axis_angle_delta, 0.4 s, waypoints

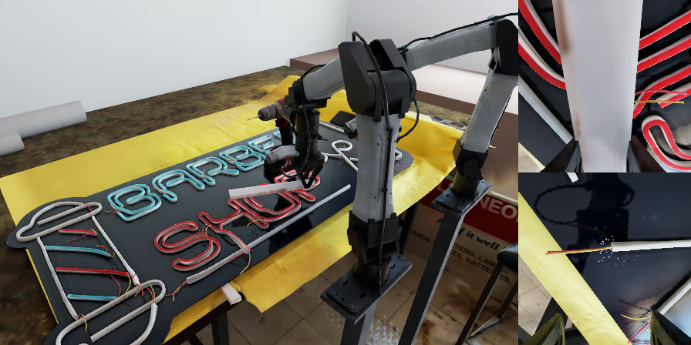R 214 -104 115, -2 -1 -100, 88 -48 -2, 57. L 282 120 74, -4 0 -100, 88 -48 -3, 31. Camera -219 720 571, 64 -56 -52, -66 -75 0

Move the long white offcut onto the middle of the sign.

right position: 0.0 0.0 0.0; gripper: 5.8
left position: -1.0 -1.6 -3.3; rotation: -0.06 -0.89 0.46 0.6; gripper: 0.0
